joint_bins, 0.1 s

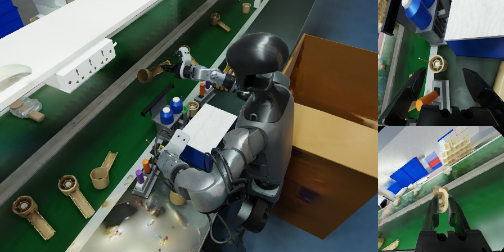R joints -46 -29 4 4 67 17 -26, 454 -177 167, 99 0 -14, -8 -85 -52, 12. L joints -75 109 -88 -32 -36 -4 -21, 241 144 93, 42 -58 -70, -89 -10 -45, 72. Camera -78 568 801, 33 -59 -74, -87 -48 0

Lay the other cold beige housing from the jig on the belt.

127 129 121 133 139 133 127 0 130 131 124 122 119 130 138 221
